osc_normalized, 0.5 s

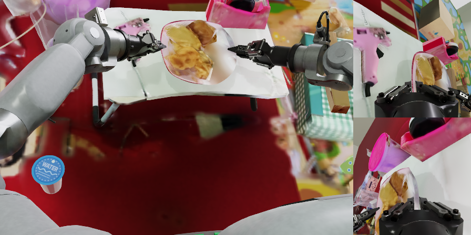R 664 -124 276, 54 65 -54, 1 -64 -76, 11. L 667 64 279, 47 -66 -59, -4 -68 73, 8. Camera 3 205 1080, 49 -17 -86, -9 -99 15

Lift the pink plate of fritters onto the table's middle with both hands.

[0.108, -0.006, -0.133, 0.014, -0.007, 0.010, 1.00, 0.109, -0.003, -0.132, 0.000, 0.002, 0.004, 1.00]
